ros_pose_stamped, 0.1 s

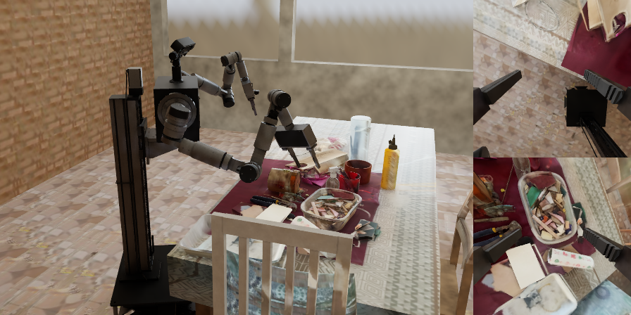R 582 -373 240, 45 4 -89, 57 -78 25, 92. L 475 407 262, 29 2 -96, -1 -100 -3, 92. Base. Head -23 40. Camera 152 -2017 884, 9 94 -34, 100 -9 0
right_pose: {position: {x: 0.5825, y: -0.3727, z: 0.2405}, orientation: {x: 0.917, y: 0.324, z: 0.225, w: 0.059}}
right_gripper: {position: 0.0920}
left_pose: {position: {x: 0.4755, y: 0.4068, z: 0.2616}, orientation: {x: -0.989, y: 0.006, z: -0.148, w: 0.012}}
left_gripper: {position: 0.0920}
base: {forward: 0.0000, left: 0.0000, turn_left: 0.000}
head: {pan: -0.398, tilt: 0.700}

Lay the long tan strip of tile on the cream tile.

right_pose: {position: {x: 0.6008, y: -0.3762, z: 0.2270}, orientation: {x: 0.906, y: 0.368, z: 0.202, w: 0.056}}
head: {pan: -0.398, tilt: 0.698}
